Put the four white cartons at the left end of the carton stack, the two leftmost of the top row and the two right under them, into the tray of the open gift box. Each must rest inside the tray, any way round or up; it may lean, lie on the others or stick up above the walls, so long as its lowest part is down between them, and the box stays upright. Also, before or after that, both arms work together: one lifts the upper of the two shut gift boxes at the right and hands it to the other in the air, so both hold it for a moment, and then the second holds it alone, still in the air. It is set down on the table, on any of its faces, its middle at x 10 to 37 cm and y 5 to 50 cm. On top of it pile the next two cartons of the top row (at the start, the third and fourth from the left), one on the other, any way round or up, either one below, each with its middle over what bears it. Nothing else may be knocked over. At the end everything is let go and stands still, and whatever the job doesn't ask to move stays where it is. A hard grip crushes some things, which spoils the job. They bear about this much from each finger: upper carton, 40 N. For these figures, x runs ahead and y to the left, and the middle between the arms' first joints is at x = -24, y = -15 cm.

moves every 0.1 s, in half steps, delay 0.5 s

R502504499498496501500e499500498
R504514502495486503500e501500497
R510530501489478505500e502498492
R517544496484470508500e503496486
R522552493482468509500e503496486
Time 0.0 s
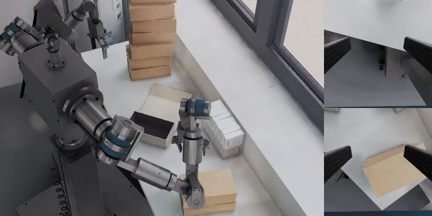C547 R535907562514597518596490475092e530882504 L424918731503600500562499422092e375887717

R523556487482470509500e502496484
R523554485484472508500e502496484
R520544482488476508500e501498487
R511528488493486504500e500498493
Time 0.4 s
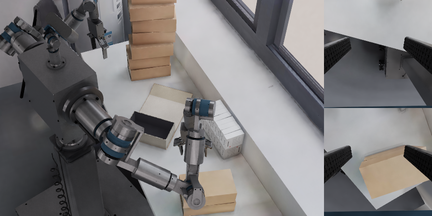C547 R537913561508599512599493491092e530882502 L424918731503600500562499422092e375887717

R503510498497494502500e502500499
hold
R497500502
R497500502
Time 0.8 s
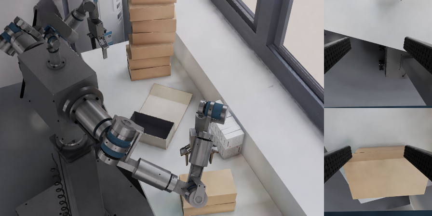C547 R543924558500600501599499512092e530881499 L424918731503600500562499422092e375887717

R497500502
hold
R499510503
R499520503
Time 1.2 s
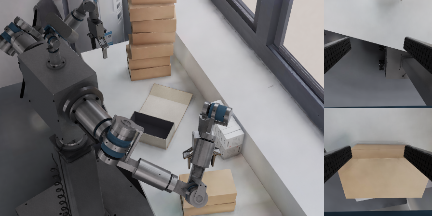C547 R544925557500600500599500513092e530881498 L424918731503600500562499422092e375887717

R501524502
R500526500
R498526501
R498524501
R504520492
R510518482
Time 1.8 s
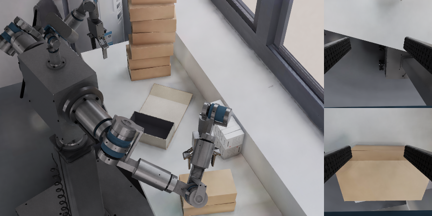C547 R544928558500600500599500514092e530882497 L424918731503600500562499422092e375887717

R508512483
R507504481
R511500476
R513500472
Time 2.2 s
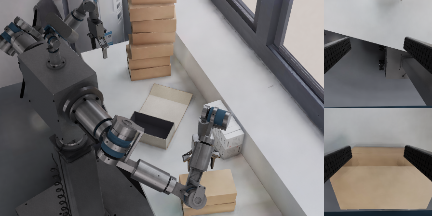C547 R544933558500600500599500514092e528883495 L424918731503600500562499422092e375887717

R511502473
R511502473
R511500473
R512500475
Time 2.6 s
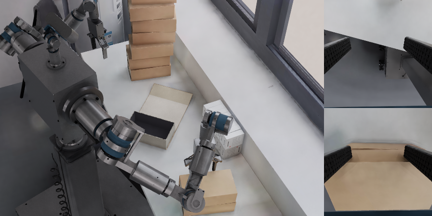C547 R546934554500600500599500515092e527882490 L424918731503600500562499422092e375887717

R506458487
R499416498503502501500
R497432495512512507500
R492466481520520513500
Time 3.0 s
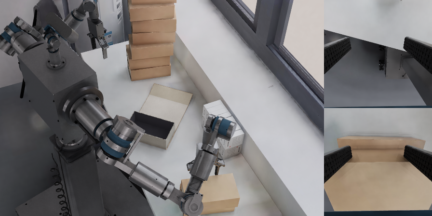C547 R549935548500600500599500515092e527881486 L424918731503600500562499422092e375887717

R489480472523524516500
R489482472521524517500
R489482472521524517500
R489482472523524516500
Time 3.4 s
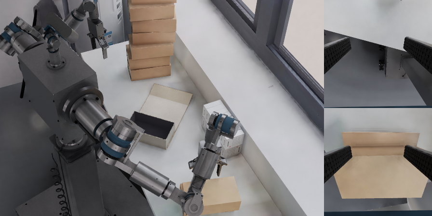C547 R549923546498600504599501511092e527878483 L424918731503600500562499422092e375887717

R489482472523524516500e447462413
R487482470521524517500
R487482470521526517500
R487484470522526519500
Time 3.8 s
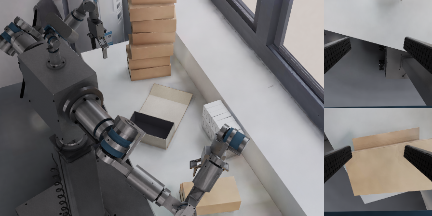C547 R547919541488597521599513494092e521874470 L424918731503600500562499422092e375887717

R487484470521524517500
R486484471521524517500
R486484471522524519500
R487484473522524519500
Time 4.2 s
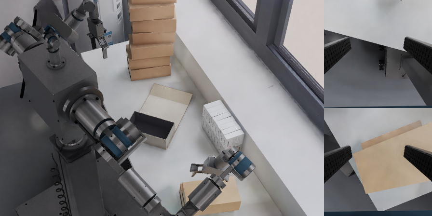C547 R545915535483590540594527480092e509868455 L424918731503600500562499422092e375887717

R488484474524526518500
R488482474524526518500
R487482473521524517500
R490480473523524516500
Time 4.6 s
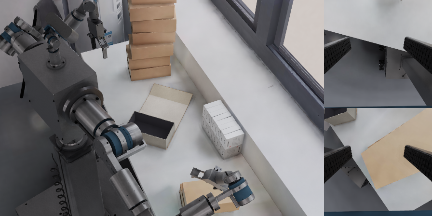C547 R543910528481578559584544468092e495869448 L424918731503600500562499422092e375887717

R490482473524524518500
R490482473524524518500
R490480473523526516500
R490480473523526516500
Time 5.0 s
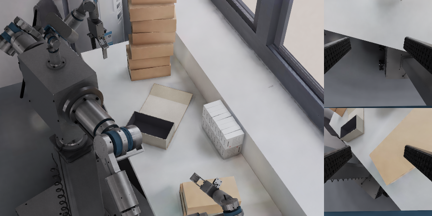C547 R541906523484567573573558463092e486876449 L424918731503600500562499422092e375887717

R490482473523524516500
R490480473523524516500
R490480473523524516500
R491482472523524516500
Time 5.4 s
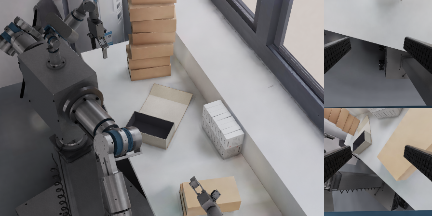C547 R539902518491551585557573462092e476881450 L424918731503600500562499422092e375887717

R491480472524524518500
R490480471524526518500
R490480471523526516500
R491480472523524516500
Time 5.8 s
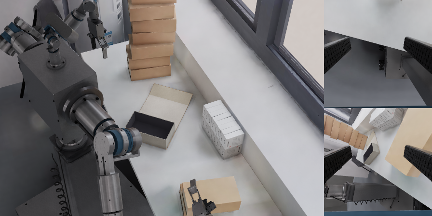C547 R537897512503534594539586468092e465886453 L424918731503600500562499422092e375887717

R495490484513514508500
R497498495
hold
hold
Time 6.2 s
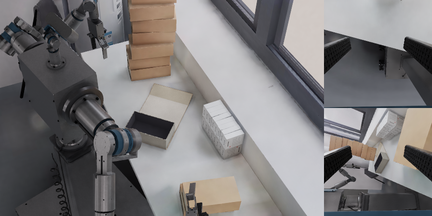C547 R535893506516520597524594476092e457888456 L424918731503600500562499422092e375887717

R508516497504504502500e499504506
R519556490512512507500e494518520
R527610490519522511500e489532541
R520652501525528517500e484540556
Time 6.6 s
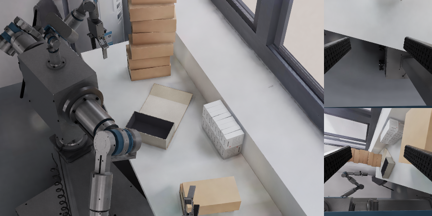C547 R534892504521515597518596481092e451890459 L424918731503600500562499422092e375887717

R502668521526526521500e485540560
R485650536520520520500e490534554
R485596532512512514500e493522536
R493538514504504507500e497508514
R498508504
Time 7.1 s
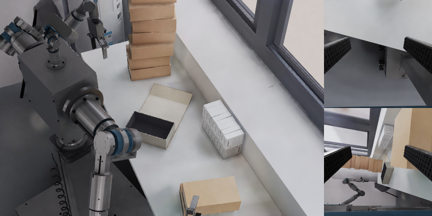C547 R538913502534506594510599490092e450894465 L424918731503600500562499422092e375887717

hold
hold
hold
R513500523e500506512
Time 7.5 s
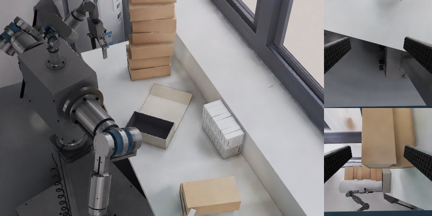C547 R535935508543501590498600500092e447900473 L424918731503600500562499422092e375887717

R536498562e499518534
R542496571e500520540
R521496539e499512524
R504498509
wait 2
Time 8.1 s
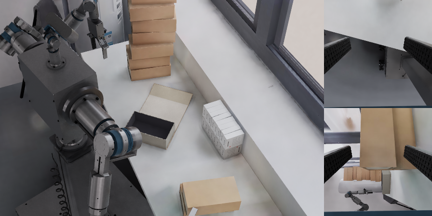C547 R539935513543501590499600499092e447901475 L424918731503600500562499422092e375887717

hold
R500500500500500500460
R500500500500500500460
R500500500500500500460
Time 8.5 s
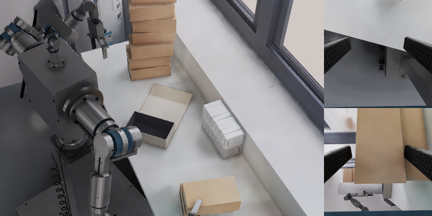C547 R542934518543501590499600499092e448903479 L424918731503600500562499422092e375887717

R500500500500500500460
R500500500500500500460
R500500500500500500460
hold
hold
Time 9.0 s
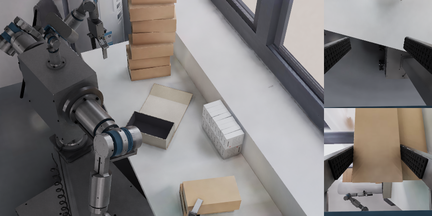C547 R542935519543501591499600499074e448903479 L424918731503600500562499422092e375887717

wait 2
R497472507
R494442513499498498490
R478436543497494492490
R463440572495492489490
R458442585495492489490
R458442585495492489490
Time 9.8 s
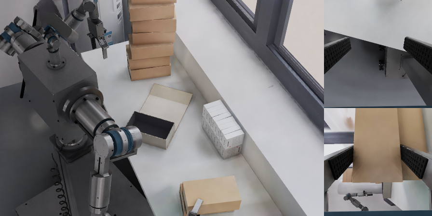C547 R542932519543501590498600500074e446903480 L424918731503600500562499422092e375887717

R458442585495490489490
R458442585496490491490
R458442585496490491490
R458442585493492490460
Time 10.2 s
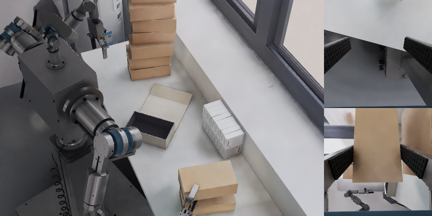C547 R536919532538501592505600497074e437902485 L424918731503600500562499422092e375887717

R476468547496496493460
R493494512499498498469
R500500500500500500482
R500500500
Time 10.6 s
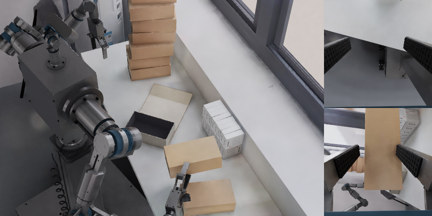C547 R527906550531501595513599494049e429901492 L424918731503600500562499422092e375887717

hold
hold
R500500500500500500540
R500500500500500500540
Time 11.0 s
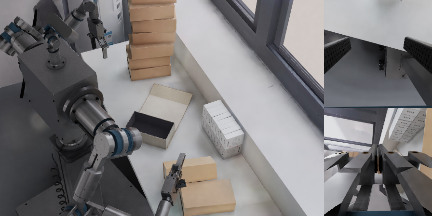C547 R524902557529502596516599493000e425901495 L424918731503600500562499422092e375887717

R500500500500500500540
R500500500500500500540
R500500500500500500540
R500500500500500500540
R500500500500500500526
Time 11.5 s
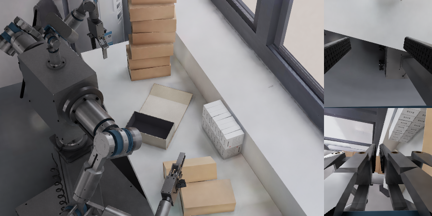C547 R524902557529502596516599493026e425901495 L424918731503600500562499422092e375887717

R500500500500500500514
R500500500500500500505
hold
hold
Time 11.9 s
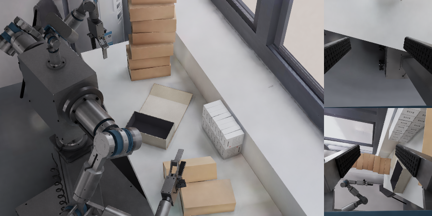C547 R524902557529502596516599493079e425901495 L424918731503600500562499422092e375887717

hold
hold
hold
hold
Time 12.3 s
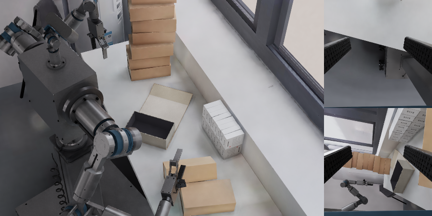C547 R524902557529502596516599493091e423899493 L424918731503600500562499422092e375887717

hold
R496518501492500503500e491492489
R484564501472502509500e466470470
R466612496448504512500e439442447
R449634481436504511500e424418435
R442622466435502507500e427408436
R445592464446500502500e442414447
R464552474466498499500e463440469
R482518488486498500500e485474488
R496502498
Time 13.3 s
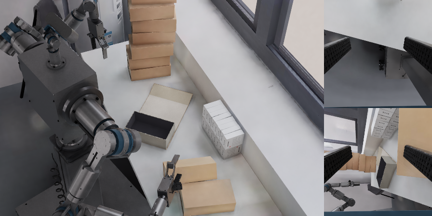C547 R518922555531535589508592461091e415890486 L424918731503600500562499422092e375887717

hold
hold
hold
R507502510
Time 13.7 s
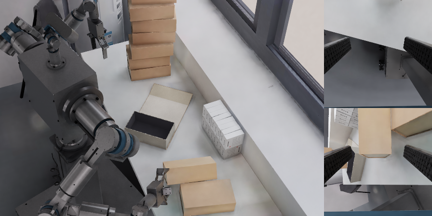C547 R510935549530558576508578438091e406878478 L424918731503600500562499422092e375887717

R513504520
R515504523
R515502519
R512508518
R510514522
R508516523
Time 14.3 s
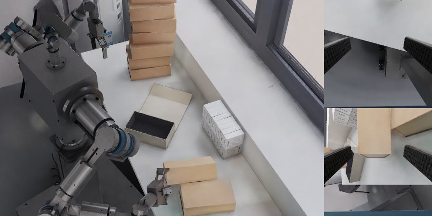C547 R511936551530558576507578438091e407879478 L424918731503600500562499422092e375887717

R510514522e511508498
R508510516e509504492
R507512517
R509516521
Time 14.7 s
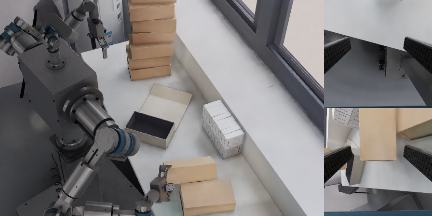C547 R514937556530558576508578438091e410882479 L424918731503600500562499422092e375887717

R510516522
R509516521
R507510517
R505506511
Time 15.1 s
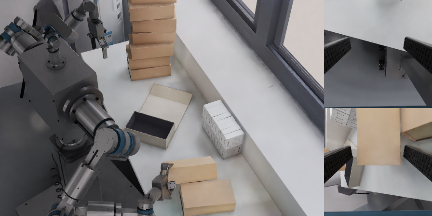C547 R515940560530558576508578438091e412885479 L424918731503600500562499422092e375887717

R504506509
R502504506500500500460
R501502502500500500460e502496492
R500500500500500500460e501496490
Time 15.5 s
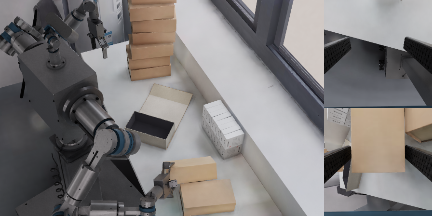C547 R517943564530558576508578438091e414887481 L424918731503600500562499422092e375887717

R500500500500500500460
R501500502502500499460
R501500502502500499460
R499476506503498501490
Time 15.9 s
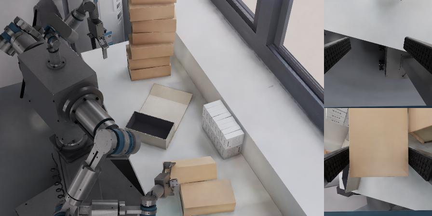C547 R518944565530558576508578438074e414888481 L424918731503600500562499422092e375887717

R498454511503496501490
R498446518504492499490
R497446524506490501490
R495446539511484502490
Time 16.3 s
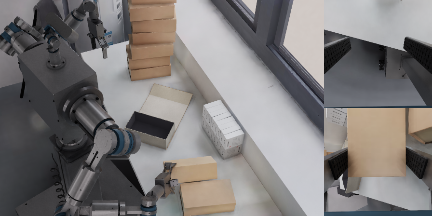C547 R518944565530557576508578438074e415888480 L424918731503600500562499422092e375887717

R492442553516480502490
R491442559517478503490
R492442560517478503490e584534486
R493442559517478503490e585532492
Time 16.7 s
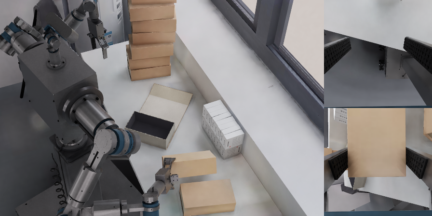C547 R516934568525556579509580441074e420890477 L424918731503600500562499422092e375887717

R492444558517478503490
R496466534510486501490
R499488510
hold
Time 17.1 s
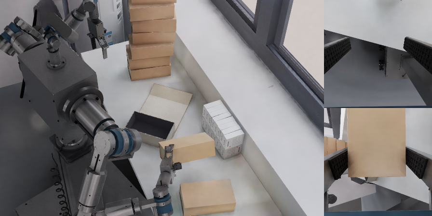C547 R515922580511547588514587452074e433897475 L424918731503600500562499422092e375887717

hold
hold
hold
R497498507e501502504
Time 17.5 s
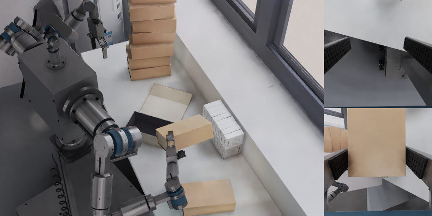C547 R514915588502540592517590460074e445901475 L424918731503600500562499422092e375887717

R487496523502492496490e510510515
R473494546504484492490e523520528
R460490570506478491490e536530544
R446486586508470487490e547534557
R435480598508462483490e561536570
R424478603506456477490e574536583
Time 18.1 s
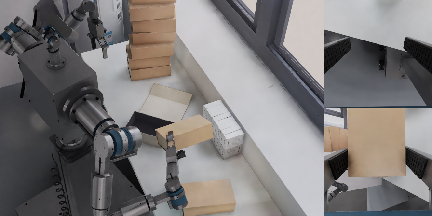C547 R513915589500540592519590461074e446903477 L424918731503600500562499422092e375887717

R417476603506452470490e579530592
R410480600506450465490e585520597
R408484589502446460490e591510603
R415494575499446455490e596498607
